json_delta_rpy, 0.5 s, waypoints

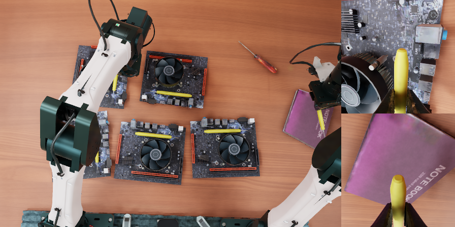R 356 -423 86, -27 -9 -96, 16 -99 4, 10. L 452 166 66, 8 32 -94, -6 -94 -33, 10. Camera 148 1 863, 21 0 -98, 4 -100 1

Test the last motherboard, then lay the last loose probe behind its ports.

{"right": {"position": {"x": 3.5, "y": -2.4, "z": -15.6}, "rotation": {"roll": 1.0, "pitch": 0.7, "yaw": -0.4}, "grip": 0.00}, "left": {"position": {"x": 0.2, "y": 0.0, "z": 0.0}, "grip": 0.00}}
